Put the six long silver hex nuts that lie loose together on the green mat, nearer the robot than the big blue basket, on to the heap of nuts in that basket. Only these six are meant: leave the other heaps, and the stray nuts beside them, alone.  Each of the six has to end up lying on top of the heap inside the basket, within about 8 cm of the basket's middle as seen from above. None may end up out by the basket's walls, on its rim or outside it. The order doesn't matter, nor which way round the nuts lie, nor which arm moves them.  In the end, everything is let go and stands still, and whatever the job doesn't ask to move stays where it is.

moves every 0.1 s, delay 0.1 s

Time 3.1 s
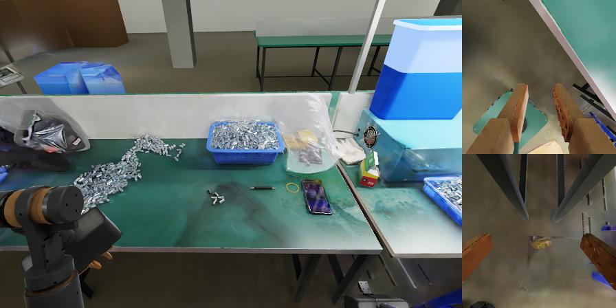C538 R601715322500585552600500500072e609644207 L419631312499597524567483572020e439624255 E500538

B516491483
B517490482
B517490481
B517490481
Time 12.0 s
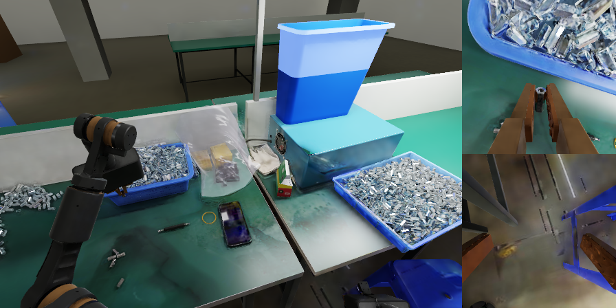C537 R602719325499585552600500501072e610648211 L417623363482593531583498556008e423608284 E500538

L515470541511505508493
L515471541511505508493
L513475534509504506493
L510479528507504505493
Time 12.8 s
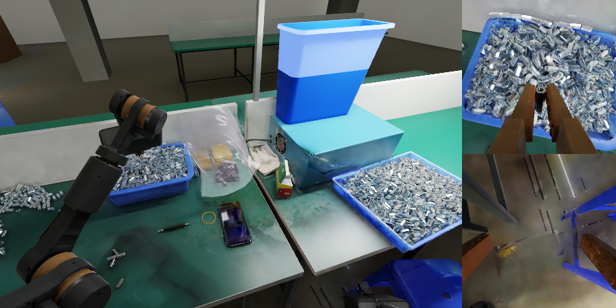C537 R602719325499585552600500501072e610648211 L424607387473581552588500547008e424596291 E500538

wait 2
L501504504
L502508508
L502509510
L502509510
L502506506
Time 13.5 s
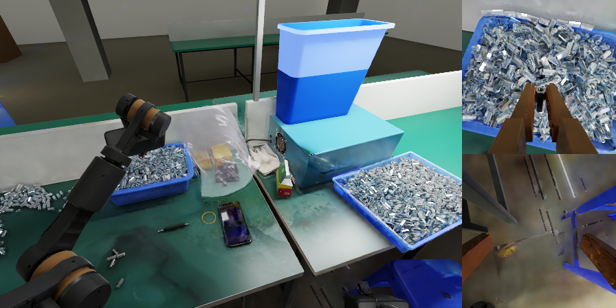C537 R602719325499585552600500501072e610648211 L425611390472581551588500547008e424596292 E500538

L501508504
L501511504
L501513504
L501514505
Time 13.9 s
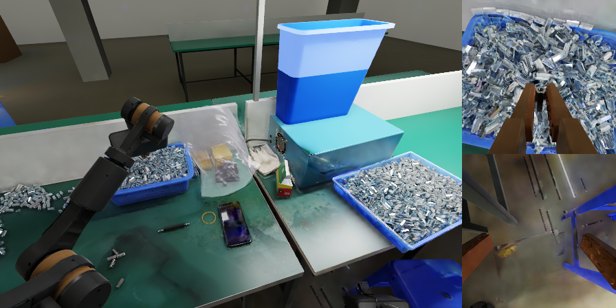C537 R602719325499585552600500501072e610648211 L426614392473581552588500547008e424595292 E500538

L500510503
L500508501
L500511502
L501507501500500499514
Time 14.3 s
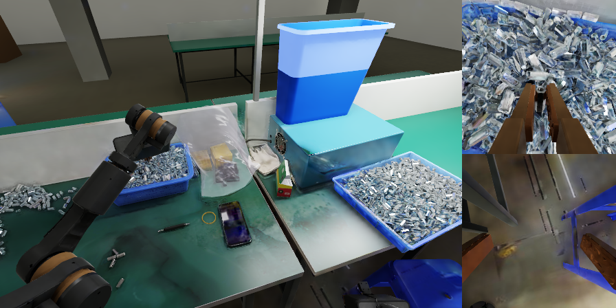C537 R602719325499585552600500501072e610648211 L426618393473581552589500546008e423596291 E500538

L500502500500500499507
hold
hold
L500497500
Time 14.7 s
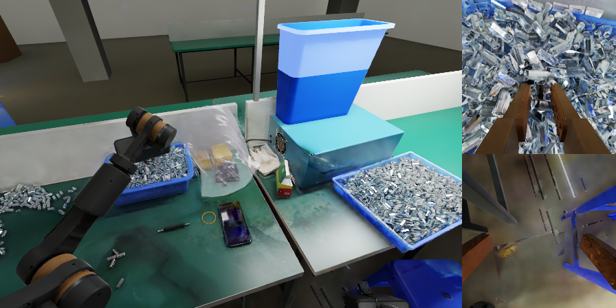C537 R602719325499585552600500501072e610648211 L426620393473581552589499547015e423597291 E500538

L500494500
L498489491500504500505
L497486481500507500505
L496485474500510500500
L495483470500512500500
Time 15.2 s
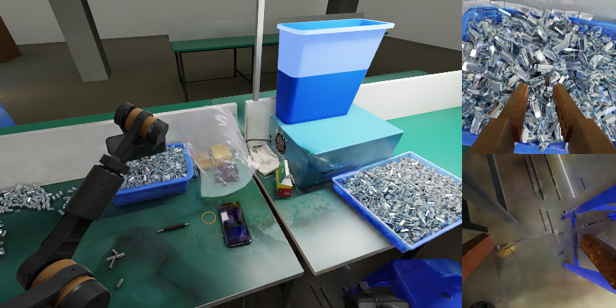C537 R602719325499585552600500501072e610648211 L426614388478581554592499540020e422601290 E500538

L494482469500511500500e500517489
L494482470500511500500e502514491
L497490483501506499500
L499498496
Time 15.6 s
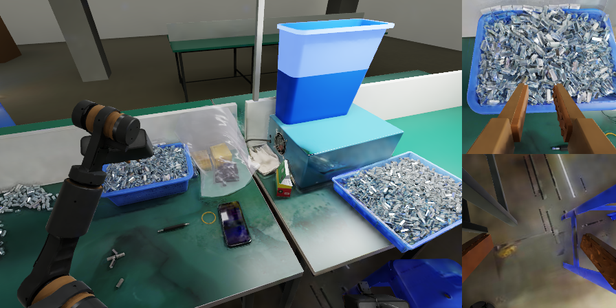C537 R602719326499585552600500501072e610648211 L423607376486581557597500525020e421607286 E500538

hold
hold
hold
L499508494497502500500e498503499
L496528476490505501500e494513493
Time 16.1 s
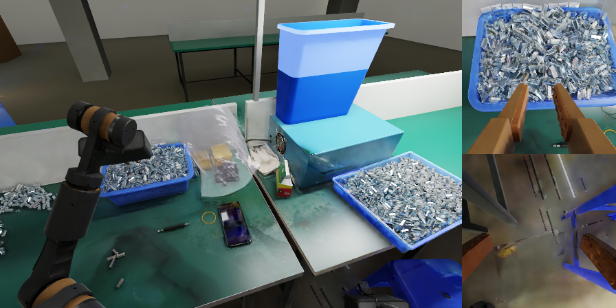C537 R602719326499585552600500501072e610648211 L424607375487581557597499524020e421609285 E500538

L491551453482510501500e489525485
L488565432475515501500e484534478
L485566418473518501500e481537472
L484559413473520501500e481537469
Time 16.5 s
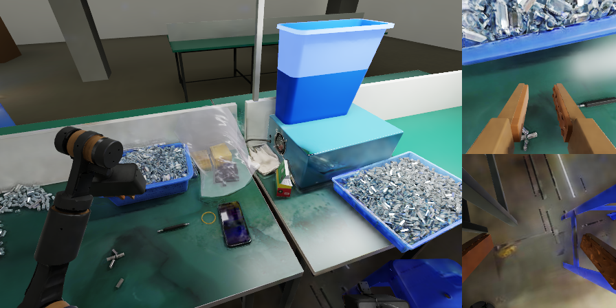C537 R602719325499585552600500501072e610648211 L421628352495595532600504505020e417618278 E500538

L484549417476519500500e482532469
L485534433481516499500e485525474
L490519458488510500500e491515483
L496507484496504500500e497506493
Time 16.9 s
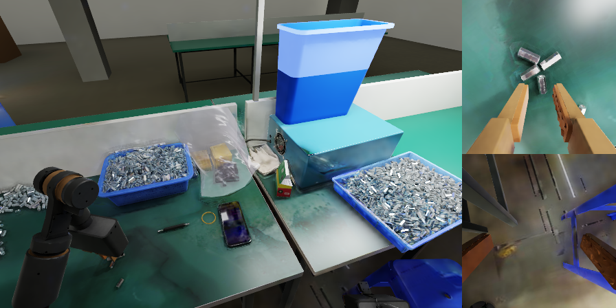C537 R602719326499585552600500501072e610648211 L416646320500600501598500479020e411630267 E500538

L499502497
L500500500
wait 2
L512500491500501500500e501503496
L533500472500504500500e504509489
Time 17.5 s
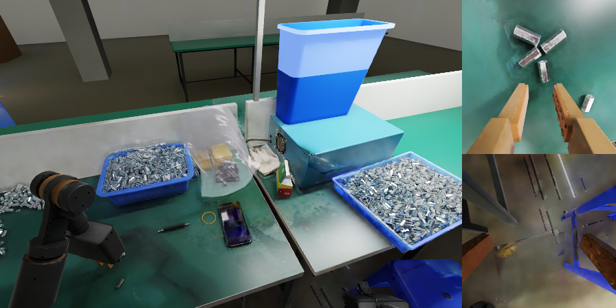C537 R602719325499585552600500501072e610648211 L416647318500600500597500477020e410632266 E500538

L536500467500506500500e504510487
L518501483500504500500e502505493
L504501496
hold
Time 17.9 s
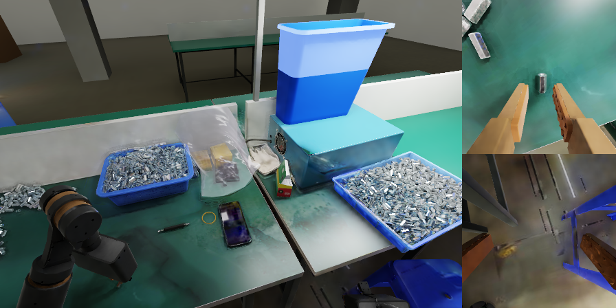C537 R602719325499585552600500501072e610648211 L426646309500600500596500471020e411634262 E500538

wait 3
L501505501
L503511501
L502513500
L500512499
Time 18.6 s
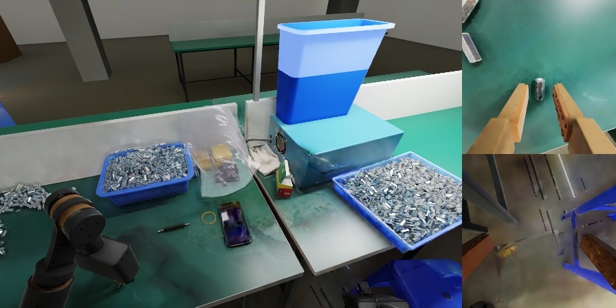C537 R602719325499585552600500501072e610648211 L427649309501600500596499472020e411635261 E500538

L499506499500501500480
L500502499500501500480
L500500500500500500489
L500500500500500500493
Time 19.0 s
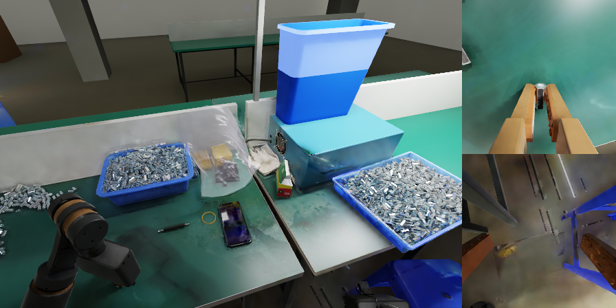C537 R602719325499585552600500501072e610648211 L427652309500600500596500471008e410636259 E500538

L500500500500500500493
L500500500500500500493
L500494500
L500487500
L499481515503496500493
L499476531507493500493
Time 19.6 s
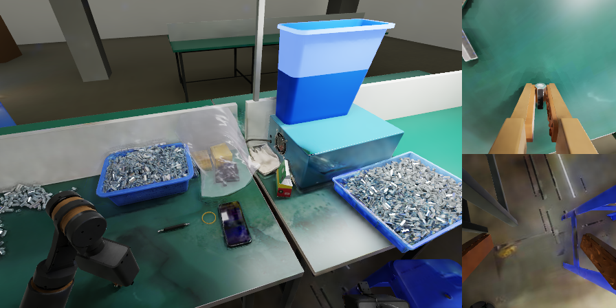C537 R602719325499585552600500501072e610648211 L426649310500600500596500472008e410635262 E500538

L498472541509491500493
L497470545510490499493
L497469546511490499493
L497469546511490500493
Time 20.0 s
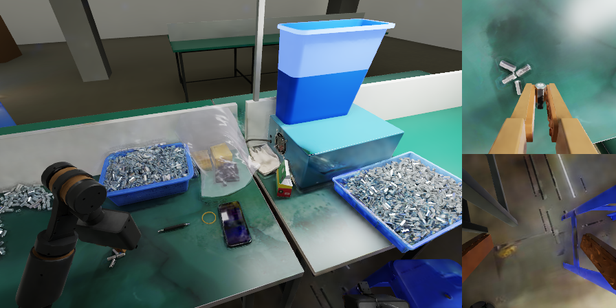C537 R602719325499585552600500501072e610648211 L425638327499599513599503485008e411627271 E500538

L497470547510490500493
L497470547510490500493
L497469546510490500493
L497469546510490500493
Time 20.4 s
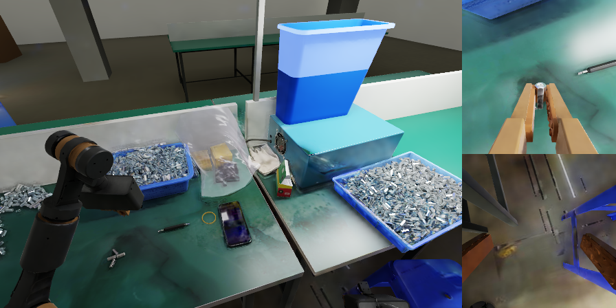C537 R602719326499585552600500501072e610648211 L423626347496596527600504501008e411617281 E500538

L497470546511489499493
L497470546511489499493
L496470546510490500493
L496470546510490500493
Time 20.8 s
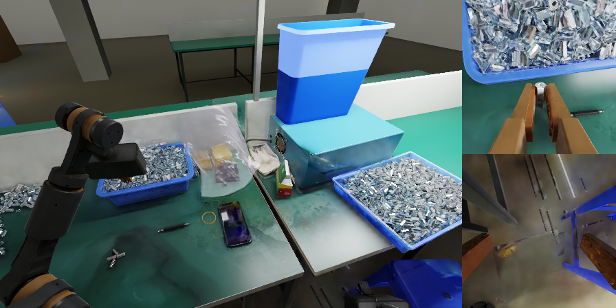C537 R602719326499585552600500501072e610648211 L421614366491591541598502517008e411607288 E500538

L497474539509492500493
L498478531507493500493
L499488517503496500493
L500496504
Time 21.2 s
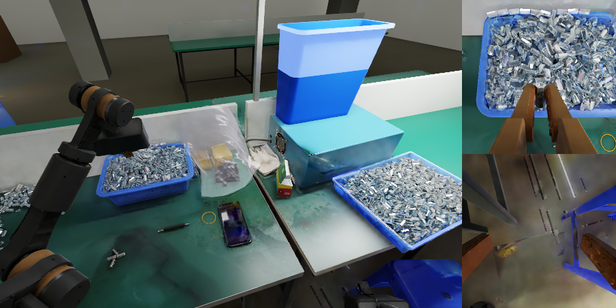C537 R602719326499585552600500501072e610648211 L420604382485585550596500529008e411597293 E500538

hold
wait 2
L500504505
L499508509
L499509510
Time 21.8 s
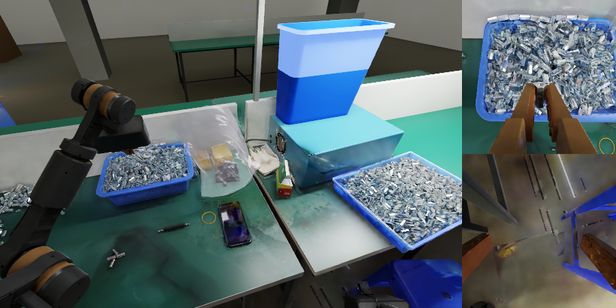C537 R602719326499585552600500501072e610648211 L420604383485585550596500529008e411596294 E500538

L500510510
L500510510
L499508508
L499509506
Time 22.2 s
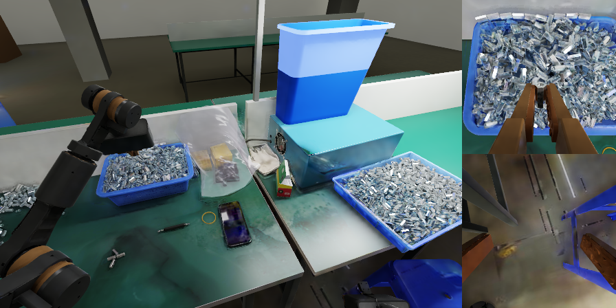C537 R602719326499585552600500501072e610648211 L420609387485585550596500529008e411596294 E500538

L500511505e505506496
L500513504e505507496
L501515504
L500514505
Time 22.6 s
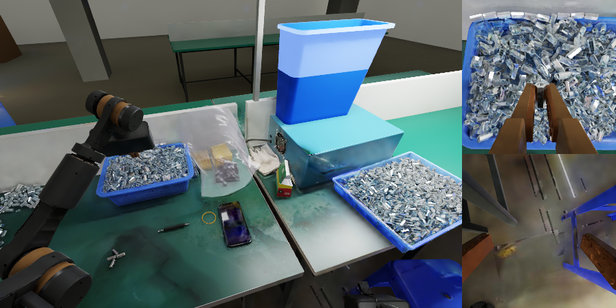C537 R602719326499585552600500501072e610648211 L419613390485585550596500529008e412597294 E500538

L500512504
L499512502
L499513502
L500510501
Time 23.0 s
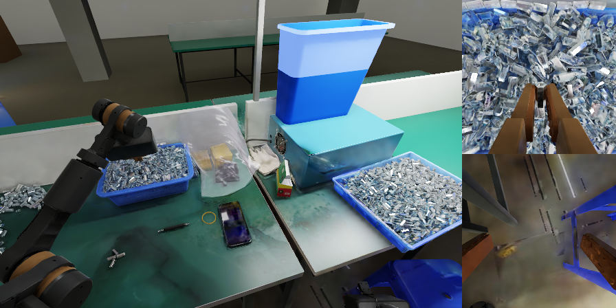C537 R602719326499585552600500501072e610648211 L420618392486585550596499529008e412599293 E500538

L500504500500500500514
L500501500501500500507
hold
hold
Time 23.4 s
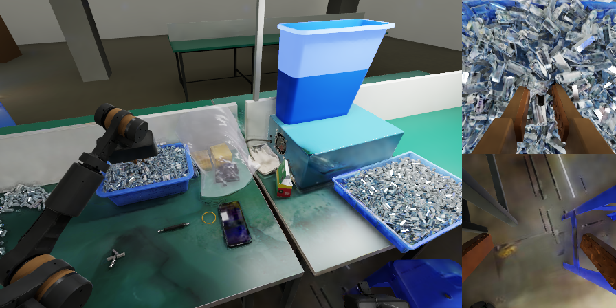C537 R602719326499585552600500501072e610648211 L420620392485585551596499529016e412600292 E500538

L500497500
L500493500
L499489490500506500505
L499486480500512500505e498513493
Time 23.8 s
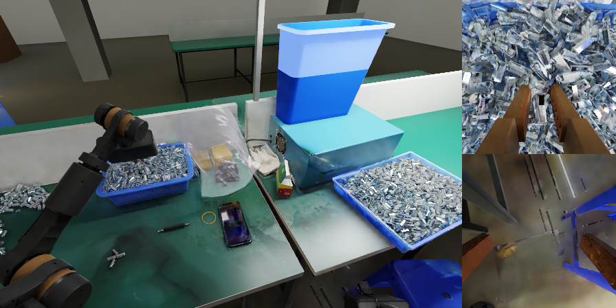C537 R602719325499585552600500501072e610648211 L420618391486585551596499527016e412600292 E500538

L498483473500515500500e496516492
L499481467500517500500
L499488481501510500500
L498498496
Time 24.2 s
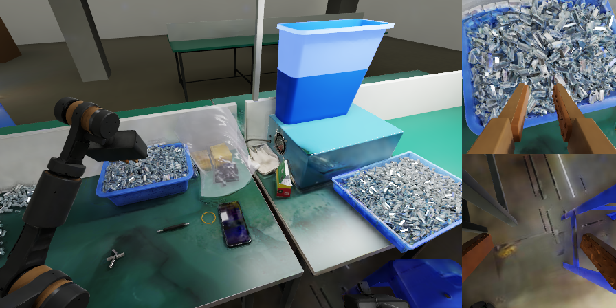C537 R602719326499585552600500501072e610648211 L420611381497585553600500507020e410605290 E500538

hold
hold
hold
L501507493497500499500e499504498
L501525473491501499500e495514492
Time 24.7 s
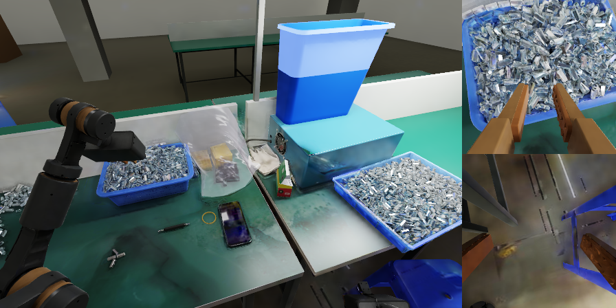C537 R602719326499585552600500501072e610648211 L419611379498585552600499505020e409607288 E500538

L500545448485502499500e489527483
L499558427480503499500e485537475
L496561412476505500500e484540469
L492555406476506501500e484538466
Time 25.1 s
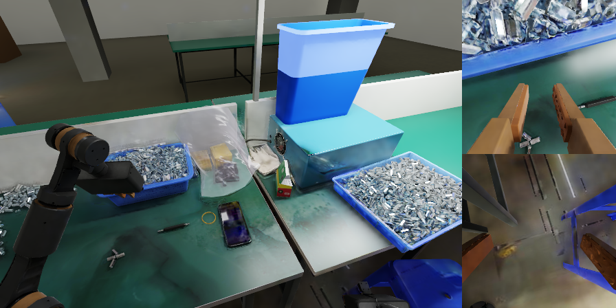C537 R602719325499585552600500501072e610648211 L420630354502595530600498502020e405617281 E500538

L490545411478506502500e484534467
L489533428483506503500e487526472
L492518456490504502500e492516482
L497507483496501501500e497506493
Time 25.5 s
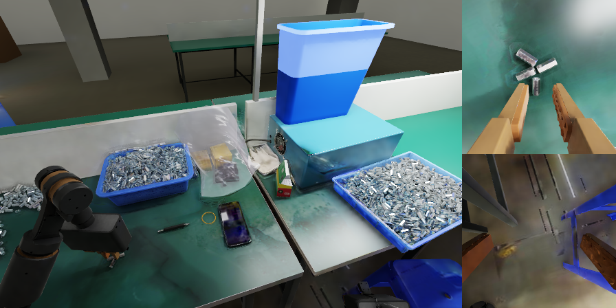C537 R602719326499585552600500501072e610648211 L417646321501600502600499494020e400629270 E500538

L499502497
hold
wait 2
L500505502500498500500
L499511504500496500500
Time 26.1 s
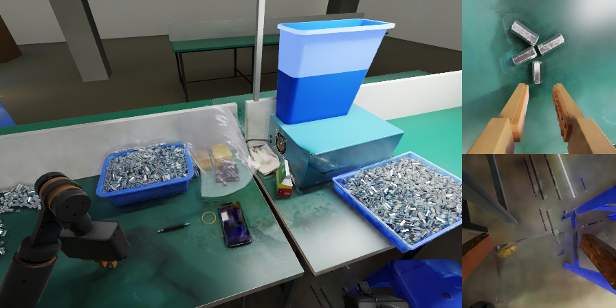C537 R602719326499585552600500501072e610648211 L417647318501600499600499494020e399631268 E500538

L499508502
L499507500
L499509500
L499507499500500500481
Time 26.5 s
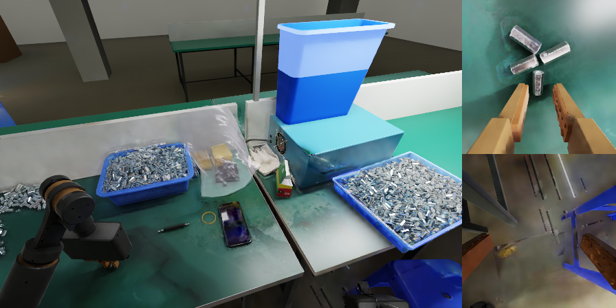C537 R602719325499585552600500501072e610648211 L417651319501600500600499496020e398632267 E500538

L500502499500500500481
L500500500500500500490
L500500500500500500493
L500500500500500500493
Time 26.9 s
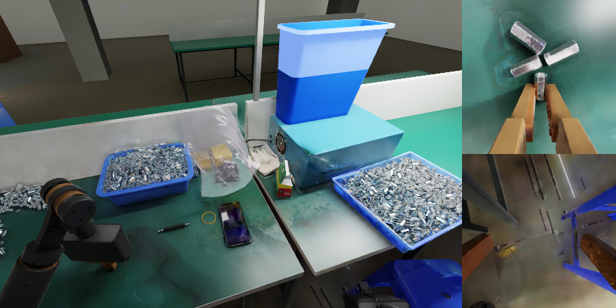C537 R602719325499585552600500501072e610648211 L416652319500600500600500497008e398632266 E500538

L500500500500500500493
L500494500
L500487500
L500481515503501499493
L500476530506502499493
L499472540508503499493
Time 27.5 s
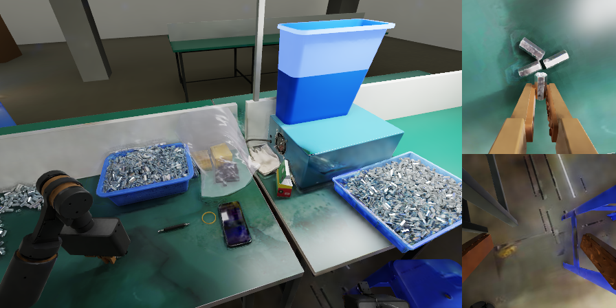C537 R602719326499585552600500501072e610648211 L416646323501600502600499496008e398629270 E500538

L499470545509504499493
L499470546510503499493
L499470546510503498493
L498470545509504498493
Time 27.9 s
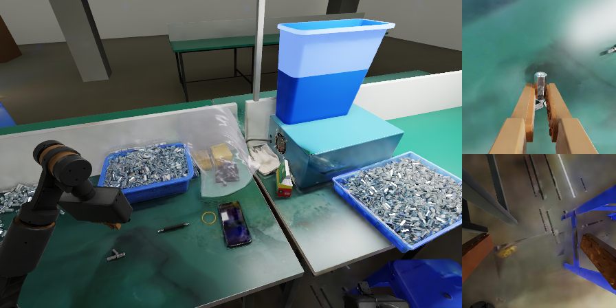C537 R602719326499585552600500501072e610648211 L416635342503599515599498490008e396619280 E500538

L498470545509503499493
L499470546510503499493
L499470546510503499493
L498470545509503499493
